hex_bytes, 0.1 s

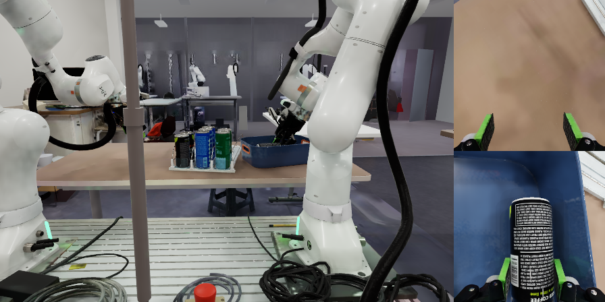R 209 280 1196, -47 85 25, -15 -35 92, 53. L -379 216 1172, 17 86 48, 84 12 -53, 84. Camera 320, 0 24 97, 100 1 0

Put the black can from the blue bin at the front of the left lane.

81B8017CE800800800D83800800800800800800000
